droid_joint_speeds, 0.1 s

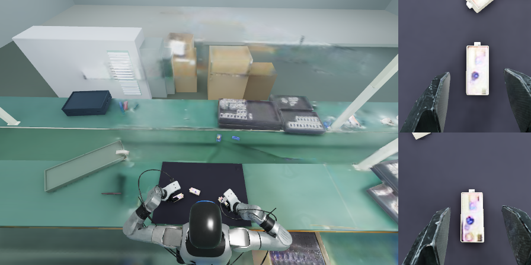R joints -2 -76 -7 -54 98 54 -20, 207 -116 59, 52 45 -73, 65 -76 0, 47. L joints -18 81 7 -39 -46 70 -53, 227 168 60, 26 -47 -84, -86 -51 1, 47. Camera -100 32 1033, 64 1 -77, 3 -100 1

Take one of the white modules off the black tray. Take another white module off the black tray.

[0.20, 0.44, 0.33, 0.02, -0.87, 0.04, 0.27, 0.44, 0.21, -0.25, -0.15, -0.13, 0.12, -0.07, 0.28, 0.44]
